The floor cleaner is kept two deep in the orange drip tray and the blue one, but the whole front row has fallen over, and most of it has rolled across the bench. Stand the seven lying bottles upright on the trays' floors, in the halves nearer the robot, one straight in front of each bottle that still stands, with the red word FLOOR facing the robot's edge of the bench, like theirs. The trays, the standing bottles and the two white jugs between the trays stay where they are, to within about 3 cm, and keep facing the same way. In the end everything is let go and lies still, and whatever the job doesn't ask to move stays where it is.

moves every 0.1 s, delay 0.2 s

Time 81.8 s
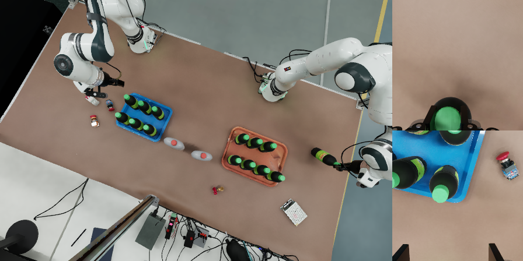C580 R390725352504597523401501514090e393629452 L712756240500600503402500480031e655638331

L491464513488501497490
L491472511491501498490
L492479509494500499490
L492485507496500500490
L494488505
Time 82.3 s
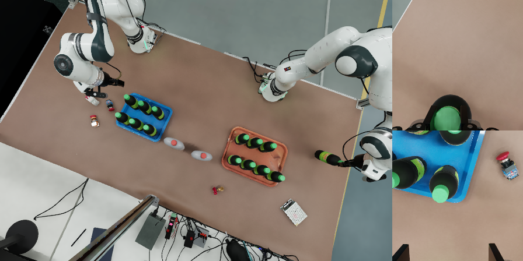C580 R390725352504597523401501514090e393629452 L711748243504599490402502480031e652632342

L495488503
L495487502
L495487502
L495490502
L496494502
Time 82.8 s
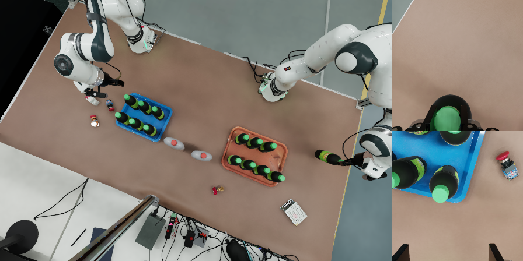C580 R390725352504597523401501514090e393629452 L711747244504599489402502480031e651631344

L497499502
hold
L501503499
L502502498
L502501497
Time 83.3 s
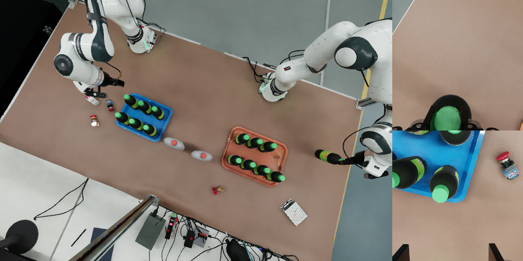C580 R390725352504597523401501514090e393629452 L709744245504599487402501480031e650630348

L502501497
L494496498500504500490
L486492499498507499490
L475485501497512500490
L466479505495516500490
L458476509493519500490
L454475512492521501490
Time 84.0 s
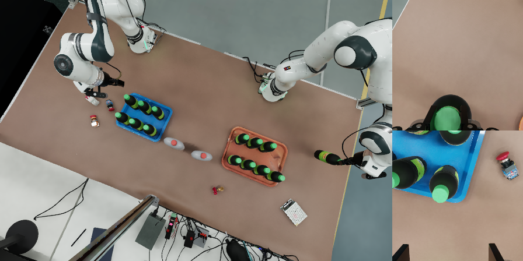C580 R390725352504597523401501514090e393629452 L706743244503599486401501488031e649630349

L452476513491522501490
L452479513491523501490
L452482513491523501490
L451485512491524502490
L451488511491524502490
